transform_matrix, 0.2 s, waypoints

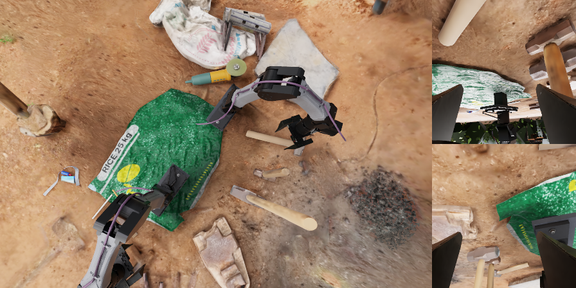R 70 -489 233, 1 3 -100, -95 31 0, 87. L 290 253 162, -12 -32 -94, 85 -52 7, 86. Camera 160 -84 1160, -10 14 -98, 81 58 0
right matrix: -0.313 -0.950 0.009 0.070 -0.949 0.313 0.025 -0.489 -0.027 -0.001 -1.000 0.233; gripper: 0.087
left matrix: 0.512 0.851 -0.117 0.290 0.791 -0.520 -0.322 0.253 -0.335 0.072 -0.939 0.162; gripper: 0.086

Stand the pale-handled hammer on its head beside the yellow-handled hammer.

right matrix: -0.311 -0.950 0.006 0.070 -0.950 0.311 0.025 -0.489 -0.026 0.002 -1.000 0.233
left matrix: 0.662 0.744 -0.098 0.267 0.727 -0.668 -0.161 0.261 -0.185 0.036 -0.982 0.144; gripper: 0.087
